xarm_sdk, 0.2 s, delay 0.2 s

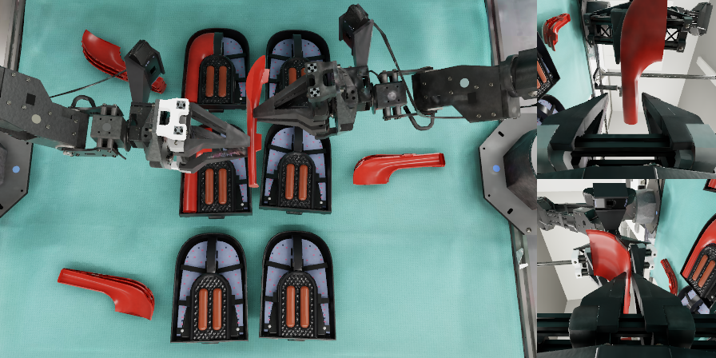R 32 -10 213, -9 98 -15, 1 -15 -99, 5. L -12 19 216, -4 -100 -7, 2 -7 100, 39. Camera -192 -10 791, 23 -1 -97, 1 -100 1
right.set_servo_cartesian([32.3, -9.6, 213.0, -98.8, 0.4, 4.9])
right.set_gripper_position(58)
left.set_servo_cartesian([-12.2, 19.1, 215.8, 94.0, 1.2, -2.4])
left.set_gripper_position(501)

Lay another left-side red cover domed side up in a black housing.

right.set_servo_cartesian([32.6, -9.6, 213.0, -98.8, 0.4, 4.8])
right.set_gripper_position(0)
left.set_servo_cartesian([-7.0, 13.2, 220.6, 93.5, 1.6, -1.7])
left.set_gripper_position(428)
